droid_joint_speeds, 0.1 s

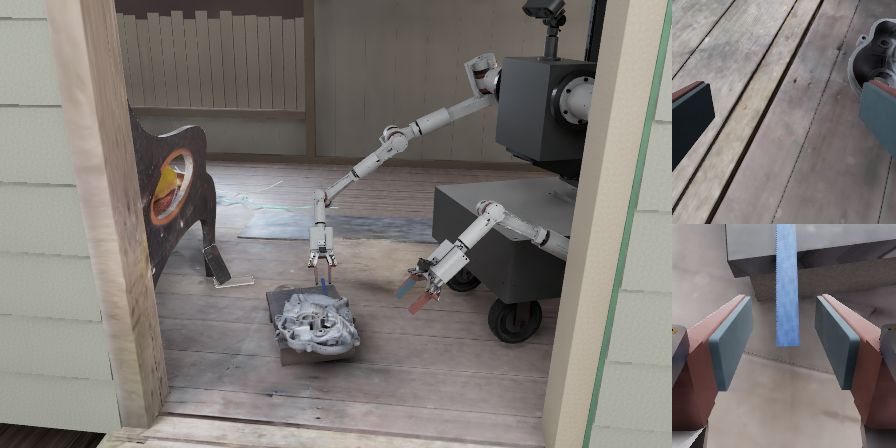R joints 156 -82 -92 14 50 63 -117, 704 -215 94, 9 61 -79, 99 -14 1, 38. L joints -86 -86 104 -121 10 72 -17, 642 408 311, 73 3 -68, 4 -100 0, 78. Torso joints 24. Base. Camera 1113 1644 1000, -22 -91 -34, -97 24 0

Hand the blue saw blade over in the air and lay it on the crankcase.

[0.03, -0.09, -0.71, -0.01, 0.72, 0.15, 0.00, 0.50, -0.04, 0.01, 0.01, -0.06, -0.01, 0.12, 0.01, 0.00, -0.022, 0.000, 0.000, 0.00]
